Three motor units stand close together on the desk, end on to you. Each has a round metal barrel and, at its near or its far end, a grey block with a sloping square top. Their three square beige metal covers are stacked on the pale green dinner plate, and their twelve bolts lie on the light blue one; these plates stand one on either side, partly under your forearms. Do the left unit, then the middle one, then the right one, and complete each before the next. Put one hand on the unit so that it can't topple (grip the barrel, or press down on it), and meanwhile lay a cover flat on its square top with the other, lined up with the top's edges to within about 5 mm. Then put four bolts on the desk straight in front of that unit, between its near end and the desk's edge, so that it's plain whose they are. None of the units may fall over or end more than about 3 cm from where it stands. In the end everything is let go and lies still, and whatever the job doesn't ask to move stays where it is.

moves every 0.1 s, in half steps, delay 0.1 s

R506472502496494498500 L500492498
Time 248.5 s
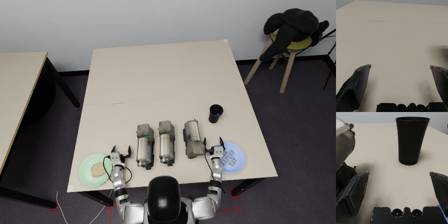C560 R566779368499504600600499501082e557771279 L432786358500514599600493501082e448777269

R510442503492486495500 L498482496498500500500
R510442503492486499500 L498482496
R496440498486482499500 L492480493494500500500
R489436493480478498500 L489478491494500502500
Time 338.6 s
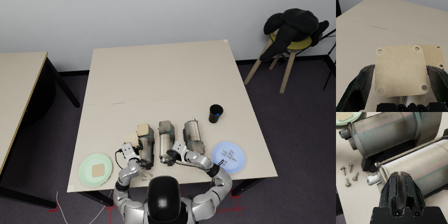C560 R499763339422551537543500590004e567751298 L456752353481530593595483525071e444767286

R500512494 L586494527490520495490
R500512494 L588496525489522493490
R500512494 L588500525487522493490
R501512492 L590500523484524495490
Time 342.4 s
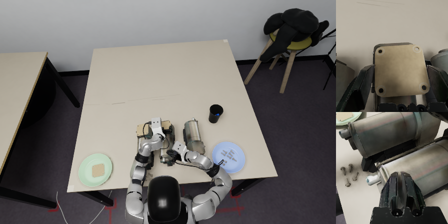C560 R499763339422551537543500590004e567751298 L496758375519560578596474496071e464749308

R501512492 L491504513
R500512494 L493506509
R501512492 L495508508
R501512492 L497512508
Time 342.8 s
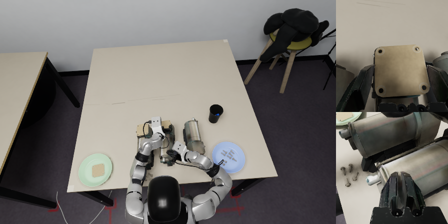C560 R499763339422551537543500590004e567751298 L495759377519559578596474496071e464749308

R500512494 L498510506
R500512494 L498506504
R500512494
R500512494
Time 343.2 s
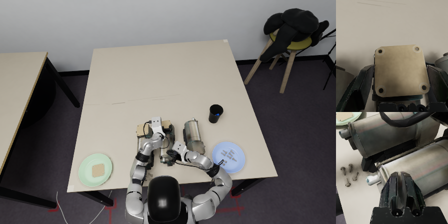C560 R499763339422551537543500590004e567751298 L495760377519559578597474497071e464749308

R500512494
R500512494
R500512494
R501512492
R500512494 L498500500500498500514
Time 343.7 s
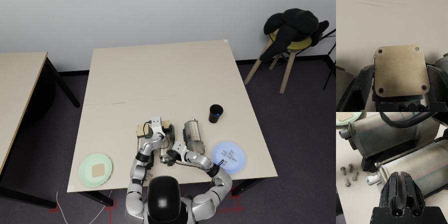C560 R499763339422551537543500590004e567751298 L495760377519559579596474497071e464749308

R500512494 L498500500500498500512
R500512494 L498500500500498500510
R501512492
R502512494
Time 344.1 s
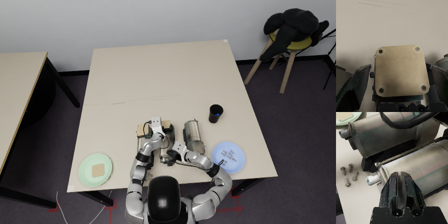C560 R499763339422551537543500590004e567751298 L495760377518559579596474498081e464749308

R500512494
R501512492
R500512494 L498490500
R500512494 L496480500
R500512494 L496468500
R500512494 L498460498
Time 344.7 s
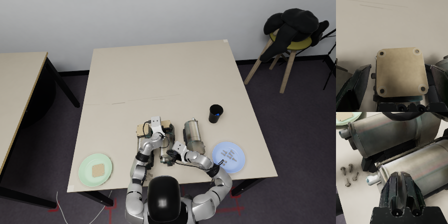C560 R499763339422551537543500590004e567751298 L495757378517558579597474498081e464748308

R501512492 L498474498
R500512494 L498490498
R500512494
R500512494
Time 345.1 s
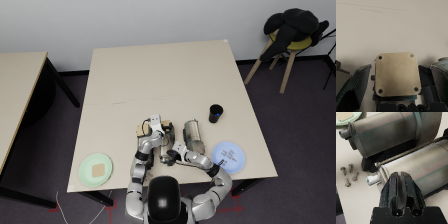C560 R499763339422551537543500590004e567751298 L495754377517559579596474498081e464746309

R501512492
R501512492
R500512494
R500512494
R501512492
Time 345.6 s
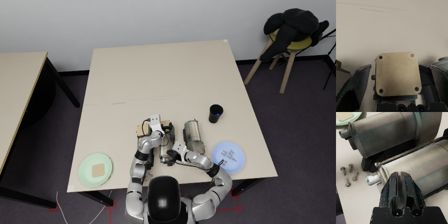C560 R499763339422551537543500590004e567751298 L494754377518559579596474498081e464745309

R500512494
R509492491496500496500 L482482501
R517474487494500494500 L462464501
R534466479494498494500 L440470495
R540460475498498498500 L433486489
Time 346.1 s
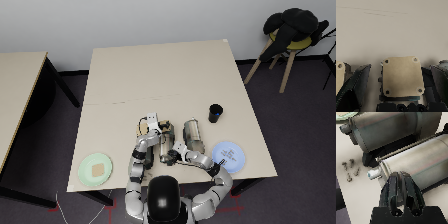C560 R502762338425556536543500590004e569748298 L488749378517559579597474499081e460744309

R547472470498498498516 L429500484
R547478468498496498516 L431506481
R549484470496502498509 L434512477
R548486474496508498500 L434512475500502502500
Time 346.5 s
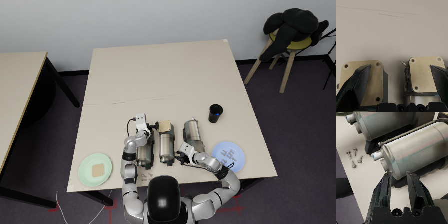C560 R512759333428560535544501590020e575744292 L474750375516559579597474500081e452744306

R550490474496514498500 L436514473500500502500
R552492476496516496500 L436518471500498504500
R554494480496518494500 L436520469
R553494484496520494500 L434520469500498504500
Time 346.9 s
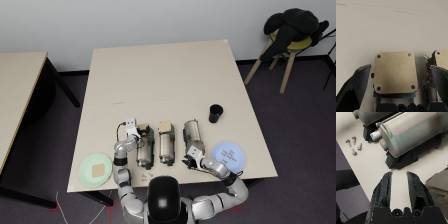C560 R522760328434565538553503585020e580741283 L461754370513560579597477501081e444747301

R555498486496522496500 L436520467500496504500
R555500488496522496500 L439524465500496504500
R557502490498522496500 L439524463502496504500
R557504490498522496500 L437524463502496504500
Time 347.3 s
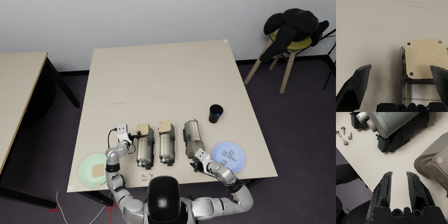C560 R533762324443570543564505577020e582740274 L449759363510562578598480504081e437750294

R561508495498526496500 L435522463502494504500
R562510499498526494500 L433524461500494506500
R562514501498526494500e503494456 L435524459500494506500
R564516501498528494500e501492456 L435524459502492506500e467498437
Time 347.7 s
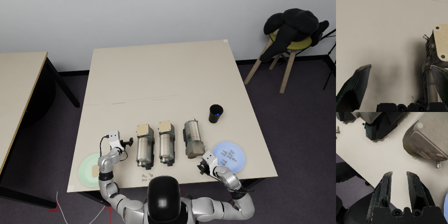C560 R543766322452573548575506566020e583742267 L438764356506563577598483507081e430752284

R562514505500528496500 L435524459502492506500e469498433
R561512509502528496500 L437522461504492506500
R562520507500528496500 L439522461504492504500
R564522507498530496500 L435522459504490506500
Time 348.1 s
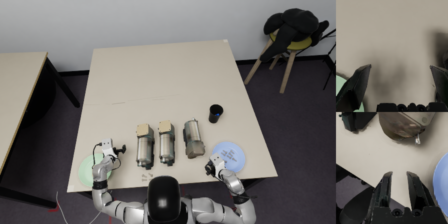C560 R552769322461575553584505554020e582742261 L429770349502564576598485510081e426752275

R563524509500530496500 L433520457503490508500
R563526509500530496500 L433518455505492510500
R563530511500532494500 L433518455505492510500
R561532511498532494500 L433518455505490510500
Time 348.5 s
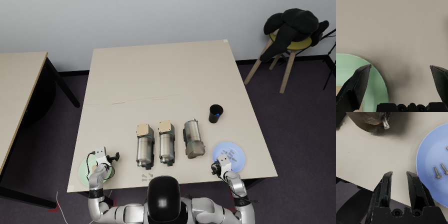C560 R564774323473576559593505537020e581745258 L418777339497565576598488515081e425753263

R559534513498530494500 L435520455503490510500
R559536513500530494500 L437522453503490510500
R539524509500520496500 L454512468503492508500
R536522507500518496500 L458512471503492508500
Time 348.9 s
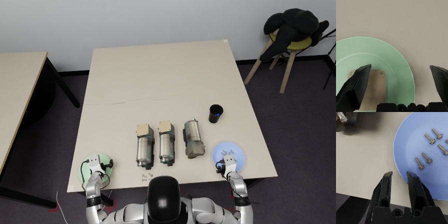C560 R572780325483577561597503522020e580747257 L410782332492565576598491518081e425753256

R533520509500518496500 L460516469501492508500
R535522509500520496500 L457524463499492508500
R526516506500514496500 L466512475499494508500
R520514502500508496500 L472512478499494508500
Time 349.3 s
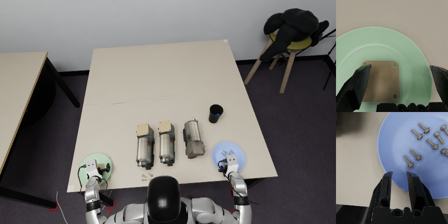C560 R577784327491578562599502511020e579750258 L405785328487563576598494521081e426754252

R518514501 L476514478497494508500
R518514503 L476516476497494508500
R516512501502504498500 L476514478498494506500
R514510501 L478514478498494506500
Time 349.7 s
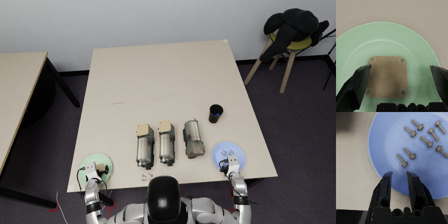C560 R579786327493578563600501509020e579750258 L403787326485563576597496523081e427755250

R512508501 L479514480498494506500
R512510501 L479514480498494506500
R512510501 L479514480498494506500
R510506501 L483512481496496504500
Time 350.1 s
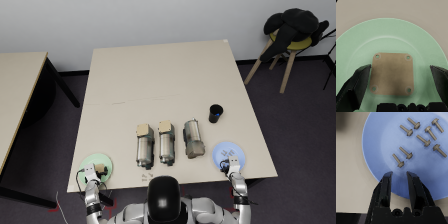C560 R581788327494577563600501508020e579750257 L401789324482562576597497525081e427755249

R506502500 L489508485496498504500
R504498500 L489506487
R502496500 L489506487496498504500
R504496500 L489506487
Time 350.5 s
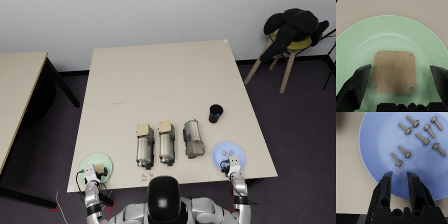C560 R581789327494577563600501508020e579751257 L401789324482563576597497525081e428756249

R504496500 L489504487
R502496500 L491500491
L494498496
L496498498
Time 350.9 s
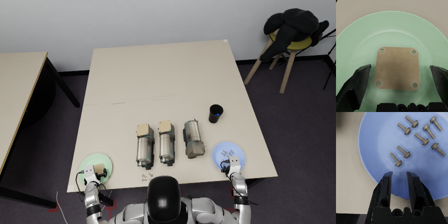C560 R581788327494577563600501508020e579750257 L400790322481564575597499526081e428755248

hold
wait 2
R498512520
R497522540
R499534534
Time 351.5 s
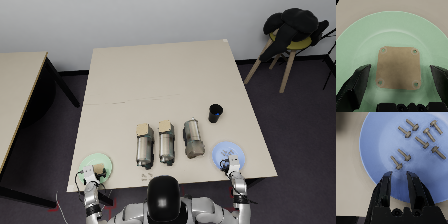C560 R580789332493576565600501509020e579751259 L400790322480564575597499526081e428755248

R501544512
R502538502
R500528502
R500514502
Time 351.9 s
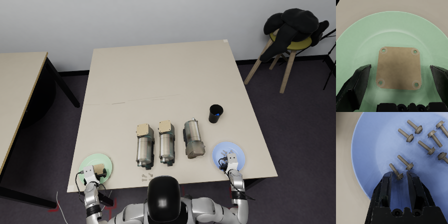C560 R581794333495577563600500508020e578753262 L400790322480564575597499526081e428755248

R498508500
R496504502500498500480
R496502502500498500480
R498504500500500500490
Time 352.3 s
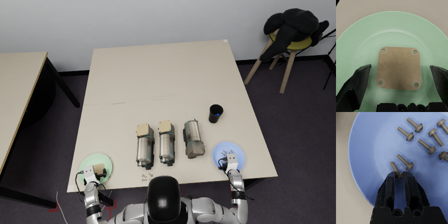C560 R581795333495577564600500508011e578754263 L400790322480564575597499526081e428755248

R498502500500500500490
R498502500500500500490
R498490500
R498478500
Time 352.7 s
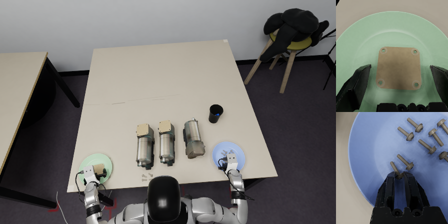C560 R581795333495577563600500508011e578753263 L400790322480564575597499526081e428755248

R498450500
R498424502
R498444500
R498472500
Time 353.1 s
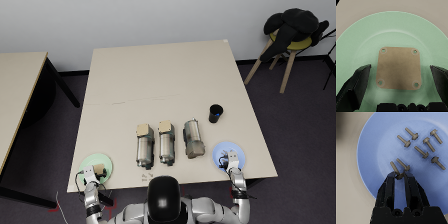C560 R581786333495577563600499509011e579751263 L400790322480564575597499526081e428755248

R500492500
R500494500
R500496502
R500496502
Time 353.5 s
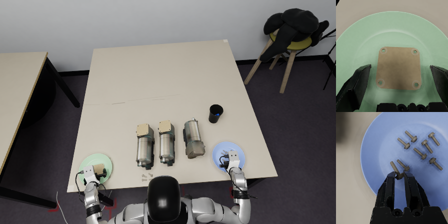C560 R581785333495577563600500508011e580750263 L400790322480564575597499526081e428755248

hold
hold
hold
hold
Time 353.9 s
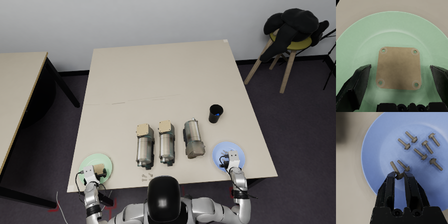C560 R581785333495577563600500509011e580750263 L400790322480564575597499526081e428755248

hold
R477488490500490500490
R456478478502478502490
R432476471502474502490
R424480472502476502490
R420486476502478502490
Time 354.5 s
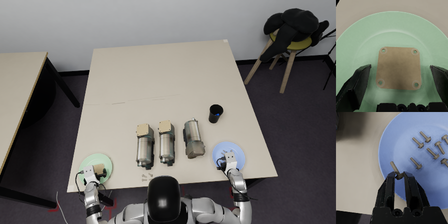C560 R572781330486576563598500521011e580749260 L400790322480564575597499526081e428755248

R422492472500480500490
R420498472500482500490
R418500473500482502490
R418502473500482502490
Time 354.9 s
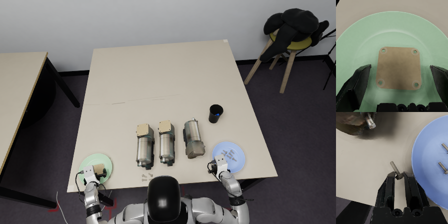C560 R558779326480575563595499531011e579752260 L400790322480564575597499526081e428755248

R418508473498482502490e499502508
R416510473496484502490e505494510
R412512475496484504490
R410512477498484506490
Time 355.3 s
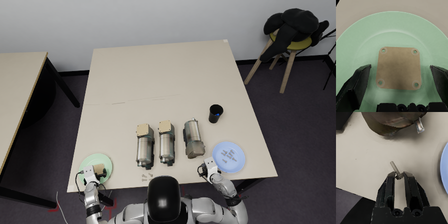C560 R545779323475574562592498539011e578754263 L400790322480564575597499526081e428755248

R412516477496484504490
R412520477496484502490
R412522477494484504490
R414526477494486504490e478524548
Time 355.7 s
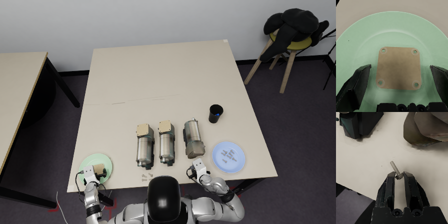C560 R533780322470573561589498546011e576756269 L400790322480564575597499526081e428755248

R414526477494486502490e470528550
R413530479494488502490
R413532479494488502490
R421536484494492500490
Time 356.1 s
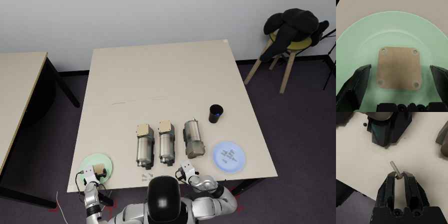C560 R518783320465573558585500552011e570762278 L400790322480564575597499526081e428755248

R429534490
R450526492
R458524495
R460520497
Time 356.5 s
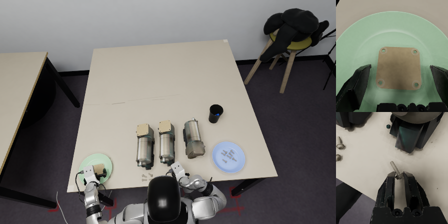C560 R507789319465575556585500553011e560769282 L400790322480564575597499526081e428755248

R458518499
R464516497
R474510496
R478510496
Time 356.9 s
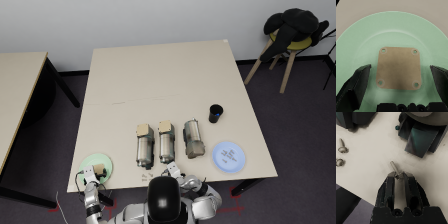C560 R502792320465575556585500553011e556771283 L400790322480564575597499526081e428755248

R478510496
R476510496
R476510494
R476510494
